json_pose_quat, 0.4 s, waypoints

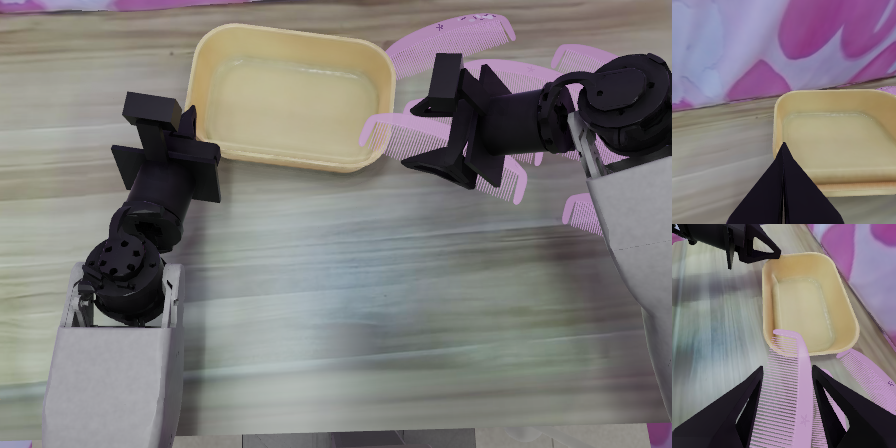R 472 -22 103, 15 69 -71, 97 -25 -4, 58. L 508 230 79, 90 -15 -41, -17 -99 0, 0. Camera 287 100 624, 17 -5 -98, -3 -100 5
{"right": {"position": [0.472, -0.022, 0.103], "rotation": [0.248, -0.735, -0.561, -0.290], "gripper": 0.058}, "left": {"position": [0.508, 0.230, 0.079], "rotation": [0.045, 0.836, -0.073, 0.542], "gripper": 0.000}}

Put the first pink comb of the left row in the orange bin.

{"right": {"position": [0.529, 0.124, 0.108], "rotation": [0.287, -0.688, -0.593, -0.304], "gripper": 0.047}, "left": {"rotation": [0.045, 0.836, -0.074, 0.541]}}
